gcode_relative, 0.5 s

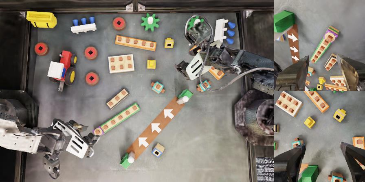R 189 -161 132, 24 46 -86, 65 -73 -21, 65. L -55 145 113, 1 -41 -91, 48 80 -35, 54. Camera -6 -8 861, 12 1 -99, 0 -100 -1

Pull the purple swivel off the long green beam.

T1 G91 G1 X0.8 Y0.4 Z0.2
T2 G91 G1 X-4.9 Y6.1 Z-16.6 A9.3 B-8.3 C-14.6 S53.1
